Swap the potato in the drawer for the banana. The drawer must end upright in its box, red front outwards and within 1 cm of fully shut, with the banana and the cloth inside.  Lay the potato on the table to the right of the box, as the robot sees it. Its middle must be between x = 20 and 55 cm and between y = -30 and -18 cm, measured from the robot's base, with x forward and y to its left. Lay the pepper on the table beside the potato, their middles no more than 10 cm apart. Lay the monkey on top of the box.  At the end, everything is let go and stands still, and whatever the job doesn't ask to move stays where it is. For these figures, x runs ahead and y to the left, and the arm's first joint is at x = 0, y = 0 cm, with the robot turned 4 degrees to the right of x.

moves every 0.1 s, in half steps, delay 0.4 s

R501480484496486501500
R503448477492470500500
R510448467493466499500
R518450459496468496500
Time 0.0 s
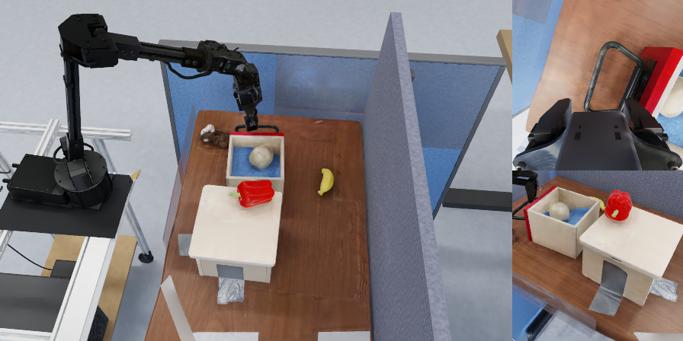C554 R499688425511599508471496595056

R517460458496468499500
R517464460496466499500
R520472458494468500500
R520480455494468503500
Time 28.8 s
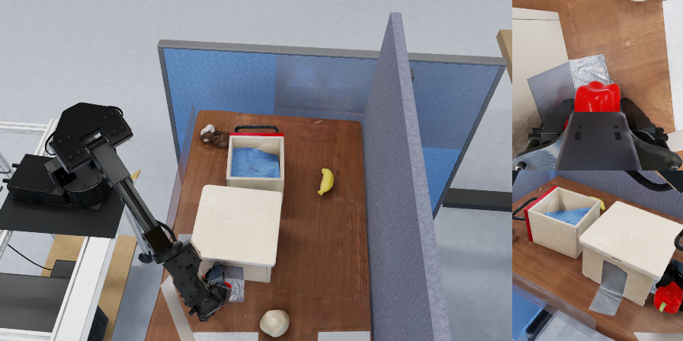C554 R485704333510593537525462589047

R496492490
R497494492
R497494494
R497494494
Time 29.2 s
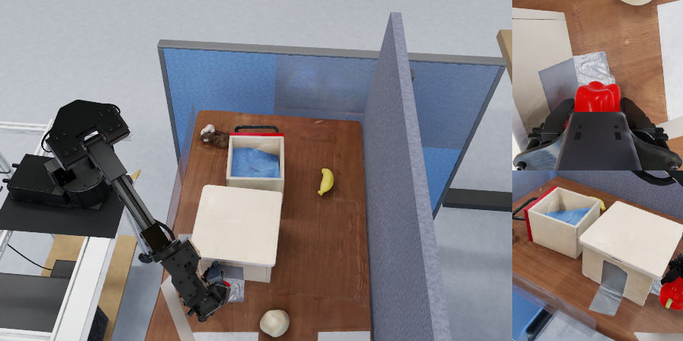C554 R485699332508592537524462589047

R497496494
R499496496
hold
hold
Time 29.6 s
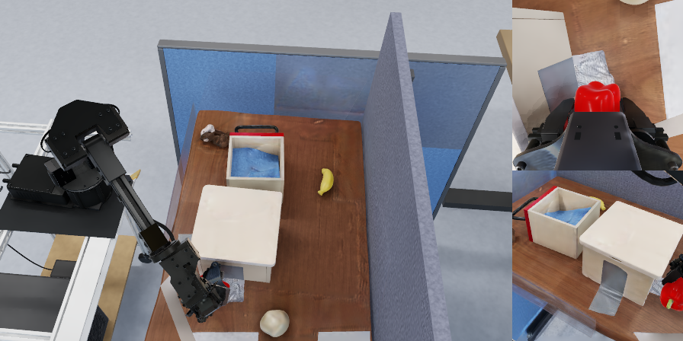C554 R485699332508592537524462589047

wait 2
R514504483501498501490
R528510466503496503490
R542508463501492501490
R540516474503492503490
R532508482500494500490
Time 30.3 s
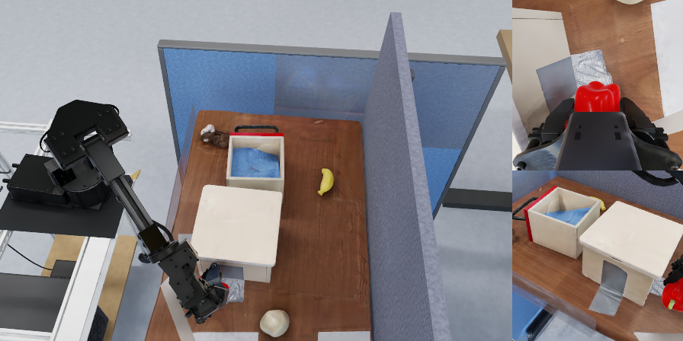C554 R486697330509593536524463590047

R523516486
R516522487501498501490
R514522491
R511518494
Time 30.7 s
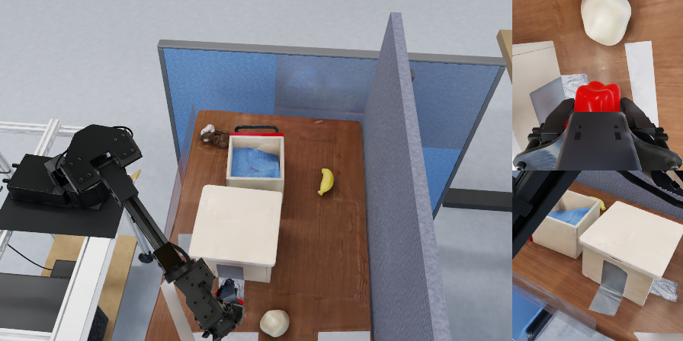C554 R492697322508593536521463590047

R507514499
R503514503501496501490
R500518506
R501520507
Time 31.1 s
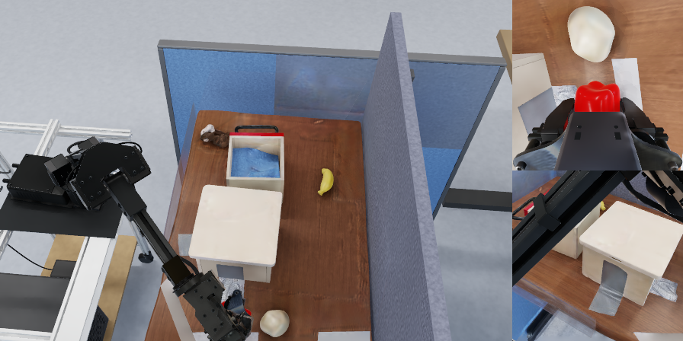C554 R495700319507593537521463590047

R501520507500496500490
R500516506
R503512506
R503512506
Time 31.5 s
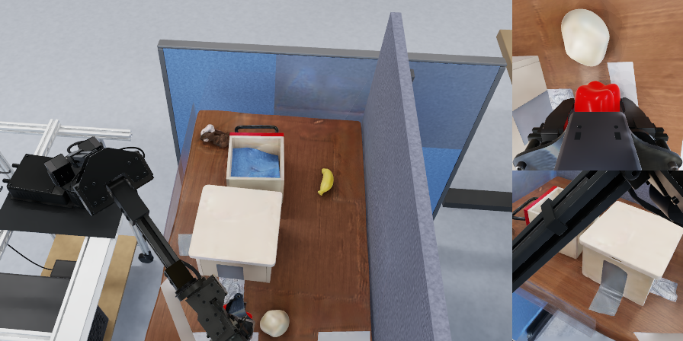C554 R495702319507593537521462590047

R503512506500496500514
R503510506500496500510
R501508504500496497508
R501508504
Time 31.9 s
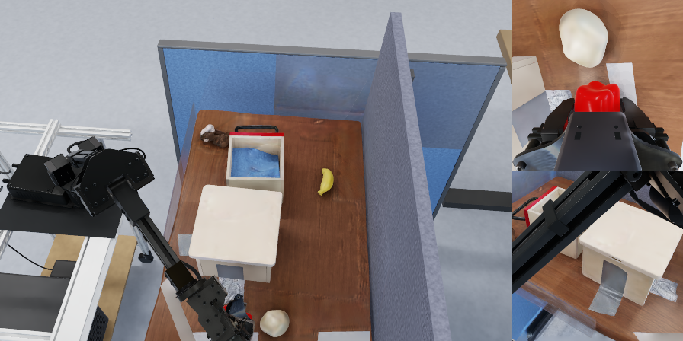C554 R495702319506593537521463590047

R500504503
hold
hold
hold
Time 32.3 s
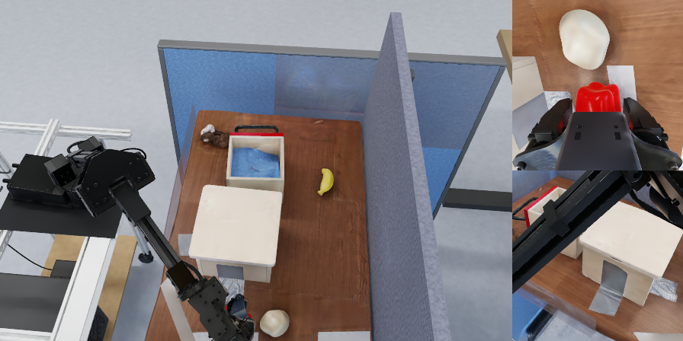C554 R495703319506593537519463591055

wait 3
R497476492499502501500
R494450483496504501500
R493436479494504500500
R493432473493504499500
R492412497492502500500
R486398523490502501500
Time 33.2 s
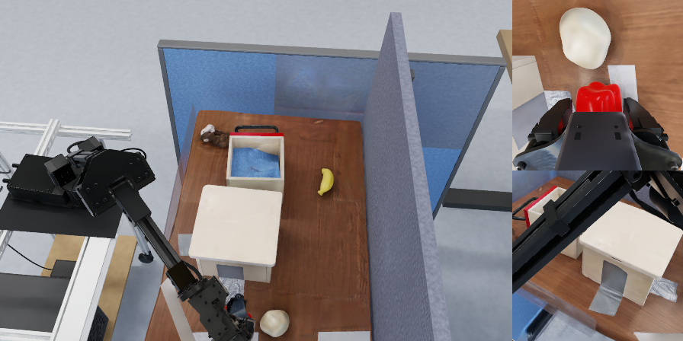C554 R495701319504592538519462591055

R487414544489500500500
R485446558492500500500
R489462562492500500500
R492474568493500501500
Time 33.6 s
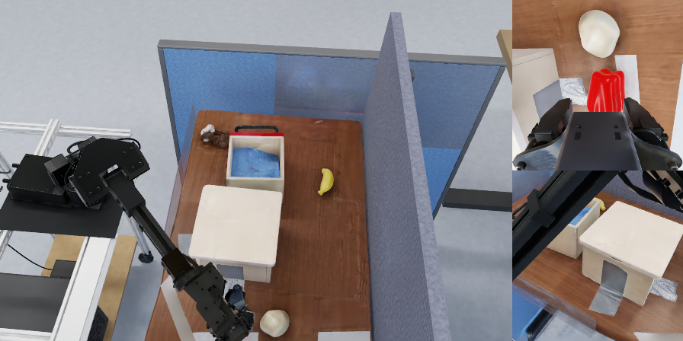C554 R493684320506595532519468593055

R490478569492500500500
R489484571492500500500
R494488542
R494488542
